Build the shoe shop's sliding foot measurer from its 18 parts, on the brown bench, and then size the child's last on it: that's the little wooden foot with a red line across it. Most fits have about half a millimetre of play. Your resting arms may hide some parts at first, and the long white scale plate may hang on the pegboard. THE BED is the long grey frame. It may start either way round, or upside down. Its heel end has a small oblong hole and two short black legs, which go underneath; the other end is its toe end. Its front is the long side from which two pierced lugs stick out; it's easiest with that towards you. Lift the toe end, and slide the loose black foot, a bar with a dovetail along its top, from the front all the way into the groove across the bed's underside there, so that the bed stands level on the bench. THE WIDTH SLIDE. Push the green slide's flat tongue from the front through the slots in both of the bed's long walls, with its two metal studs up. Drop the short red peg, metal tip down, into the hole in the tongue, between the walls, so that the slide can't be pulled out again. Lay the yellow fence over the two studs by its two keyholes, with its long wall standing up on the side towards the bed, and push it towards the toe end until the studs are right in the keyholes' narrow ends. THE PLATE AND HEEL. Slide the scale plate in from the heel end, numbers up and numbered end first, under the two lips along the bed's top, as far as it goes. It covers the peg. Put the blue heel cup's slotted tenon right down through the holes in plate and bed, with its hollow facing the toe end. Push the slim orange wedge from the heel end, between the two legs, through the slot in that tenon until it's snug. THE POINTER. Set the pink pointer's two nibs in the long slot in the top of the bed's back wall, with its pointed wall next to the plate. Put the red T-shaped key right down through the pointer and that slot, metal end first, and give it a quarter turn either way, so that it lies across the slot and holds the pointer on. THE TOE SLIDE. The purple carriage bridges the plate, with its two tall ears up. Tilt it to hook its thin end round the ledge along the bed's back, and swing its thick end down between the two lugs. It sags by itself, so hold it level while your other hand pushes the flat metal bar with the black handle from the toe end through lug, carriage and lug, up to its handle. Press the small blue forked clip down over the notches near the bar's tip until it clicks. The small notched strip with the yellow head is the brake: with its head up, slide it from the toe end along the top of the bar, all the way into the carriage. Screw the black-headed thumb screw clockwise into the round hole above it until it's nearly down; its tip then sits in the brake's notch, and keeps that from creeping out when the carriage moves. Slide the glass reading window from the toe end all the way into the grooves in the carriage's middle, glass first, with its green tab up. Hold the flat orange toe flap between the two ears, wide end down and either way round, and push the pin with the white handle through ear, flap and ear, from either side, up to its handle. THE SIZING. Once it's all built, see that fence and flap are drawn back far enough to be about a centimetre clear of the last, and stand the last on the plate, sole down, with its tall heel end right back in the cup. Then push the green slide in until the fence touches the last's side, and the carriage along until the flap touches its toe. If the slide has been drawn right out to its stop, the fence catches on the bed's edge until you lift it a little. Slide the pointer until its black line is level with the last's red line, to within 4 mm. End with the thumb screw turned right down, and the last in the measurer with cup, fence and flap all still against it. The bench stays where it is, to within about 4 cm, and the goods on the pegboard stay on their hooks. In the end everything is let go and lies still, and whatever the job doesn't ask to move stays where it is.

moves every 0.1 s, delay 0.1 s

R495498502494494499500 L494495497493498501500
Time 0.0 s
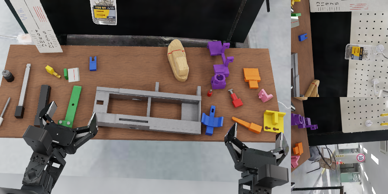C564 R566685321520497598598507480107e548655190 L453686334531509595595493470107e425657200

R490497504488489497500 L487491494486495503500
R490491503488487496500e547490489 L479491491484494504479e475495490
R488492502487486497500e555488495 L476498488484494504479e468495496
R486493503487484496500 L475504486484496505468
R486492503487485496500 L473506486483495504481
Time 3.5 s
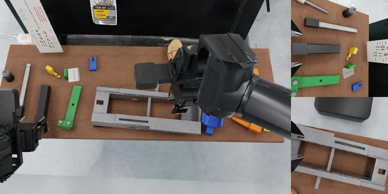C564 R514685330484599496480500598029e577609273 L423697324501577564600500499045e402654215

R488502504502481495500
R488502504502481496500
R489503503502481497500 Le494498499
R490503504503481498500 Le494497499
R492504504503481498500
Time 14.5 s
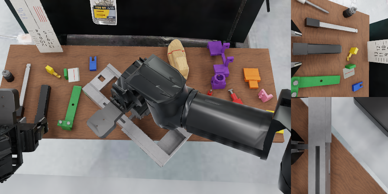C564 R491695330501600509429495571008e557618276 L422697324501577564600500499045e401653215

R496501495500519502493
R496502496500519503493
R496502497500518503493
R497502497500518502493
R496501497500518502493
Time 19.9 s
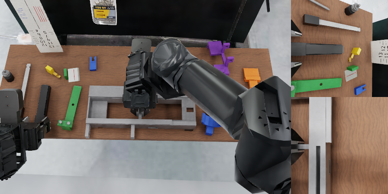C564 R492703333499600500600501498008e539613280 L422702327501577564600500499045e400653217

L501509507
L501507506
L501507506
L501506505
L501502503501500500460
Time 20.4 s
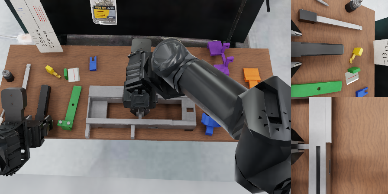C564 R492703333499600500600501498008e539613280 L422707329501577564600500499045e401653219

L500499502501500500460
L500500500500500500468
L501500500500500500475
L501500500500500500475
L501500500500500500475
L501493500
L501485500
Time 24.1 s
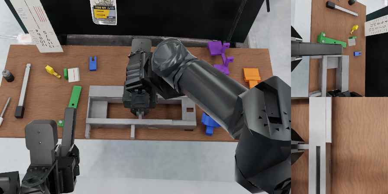C564 R492703333499600500600501498008e539613280 L452676298499575566600501501026e412656203

L521533486e482492487
L518536489
L516537492
L513535494
L509523495499502500490
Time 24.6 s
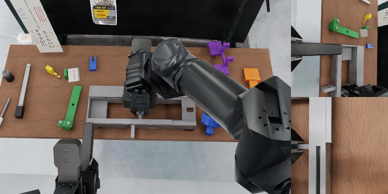C564 R492703333499600500600501498008e539613280 L460692294500575566600500500026e408654198

L505519497
L503519501
L503518501
L503513502
L502511501
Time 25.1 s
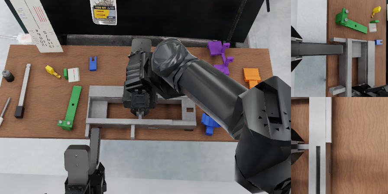C564 R492703333499600500600501498008e539613280 L462701295501576565600500498026e407654199

L502509501
L502508501
L502507501e496500505
L502508500e495500506
L501508501
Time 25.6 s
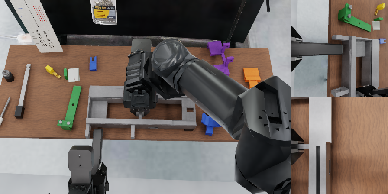C564 R492703333499600500600501498008e539613280 L463705296501576565600500499026e407654200

L501504500
hold
hold
hold
L502500501
R501499500 L503500503
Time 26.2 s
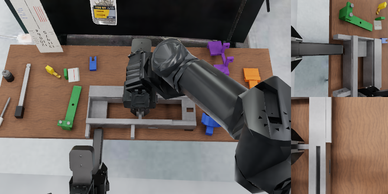C564 R492703333499600500600501498008e539613280 L463707296501576565600500498026e407654201

R501499500 L502500502
R500500500
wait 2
L501502499
L502503499
L501502500
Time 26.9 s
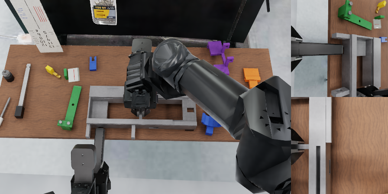C564 R492703333500600500600500498008e539613280 L464707297501576565600500498026e407654202

hold
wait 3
L500500501500500499490
L500500502
L499500503
L499500504
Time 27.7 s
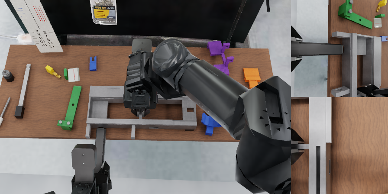C564 R492703333500600500600500498008e539613280 L465707297502576565600499498026e407655202

L499500505
L499500506
L499500506e496500507
R499499498 L498500507e496500508
R499500498 L498500508
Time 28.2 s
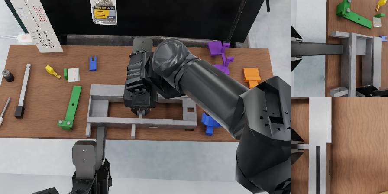C564 R493703334500600501600500497008e539613280 L465707299502576565600499498026e407655204

R499500497 L498500506
R498500496 L498499505
R498500496 L498499504
R498500496 L498499503
R498500496 L498499503
R498500496 L498499503
R498500496 L498499503
R498500496 L498499503
R498500496 L498499503
R498500496 L498499503
R498500496 L498499503
R498500496 L498499503
R498500496 L498499503
R498500496 L497499502500502500490
R498500496 L497499501499504500490
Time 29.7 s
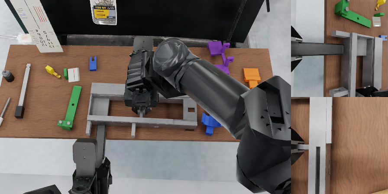C564 R493703334500600501600500497009e539613280 L465707300502576564600499497026e407655205

R498500496 L497499502
R498500496 L498499502
R498500496 L498500502
R498500496 L497500502
R498500496 L497500502
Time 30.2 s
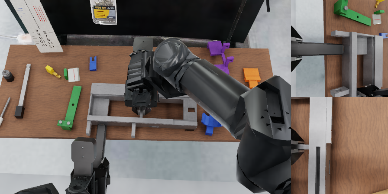C564 R493703334500600501600500497009e539613280 L464707300504577564600499494026e405655206

R498500496 L497500502
R498500496 L497500502
R498500496 L498500502
R498500496 L498500502
R498500496 L498501502
R498500496 L498500502
R497500496 L498499502
R497501496 L497499502
R498501496 L497499502
R498500496 L497499502
R497500496 L498500503
R497500496 L498500504
R498500496 L498500505
R498500496 L498499506
R497501496 L498499506
R497501496 L498499507
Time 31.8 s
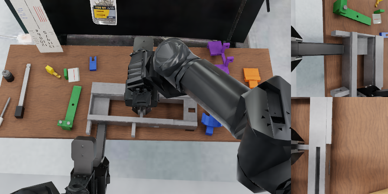C564 R493703334500600501600500497009e540613280 L464707300505577563600499494026e406655207

R497501495 L498499507
R497501495 L498499507
R496501494 L498499508
R496501494 L498498507
R496501494 L498498505
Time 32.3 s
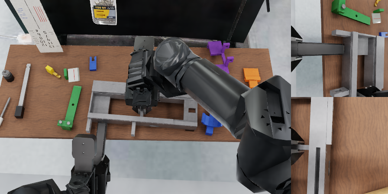C564 R493702335500600502600500496009e539613280 L465708301505578563600499494026e406655208

R496501493 L498498505
R496501493 L498498505
R496501494 L498498505
R496501494 L498498505
R496501494 L498498505
R496501494 L498498505
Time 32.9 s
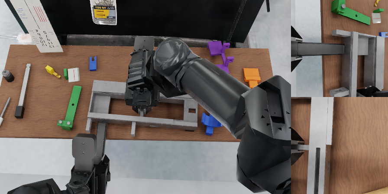C564 R493702335500600502600500496009e539613280 L464708302505578563600499494026e406655208

R496501494 L498498505
R496501494 L498498505
R496501494 L498498505
R496501494 L498498505
R496501494 L498498505
R496501494 L498498502
R496501494 L498498499
R496501494 L498498497
R497501495 L498498496
R498501496 L498498495
R499501497 L499498495
L499498497
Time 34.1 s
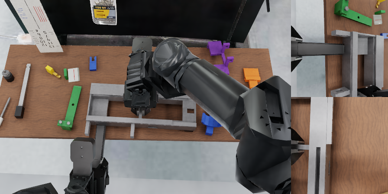C564 R492703333499600501600501498009e539613280 L464708299504577563600499494026e405654206

hold
L500498501
L500498501
L500498501
L500498501
L500498501
L500498501
L500498501
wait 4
L499499498496499501490
L498498496493499501490
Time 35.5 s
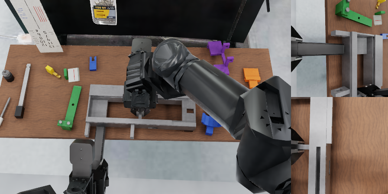C564 R492703333499600500600501498009e539613280 L464707298504578563600500494026e405654205

L499498499496499500490
R499498502 L498499501
R499498502
R500499501
R499499501
